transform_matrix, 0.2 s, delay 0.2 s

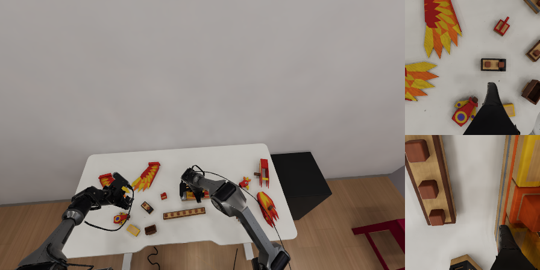R 360 -70 51, 1 -25 -97, 100 1 1, 31. L 292 260 245, 34 -27 -90, -65 -76 -2, 47. Camera -61 -56 1073, 63 -4 -77, -8 -100 -1
right matrix: -0.010 1.000 0.009 0.360 0.968 0.012 -0.250 -0.070 -0.250 0.006 -0.968 0.051; gripper: 0.031
left matrix: 0.679 -0.652 0.338 0.292 -0.595 -0.758 -0.266 0.260 0.430 -0.021 -0.903 0.245; gripper: 0.047

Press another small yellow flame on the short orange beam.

right matrix: -0.010 1.000 -0.004 0.357 0.966 0.008 -0.260 -0.071 -0.260 -0.006 -0.966 0.041; gripper: 0.000
left matrix: 0.678 -0.652 0.340 0.292 -0.596 -0.758 -0.266 0.260 0.431 -0.022 -0.902 0.245; gripper: 0.048
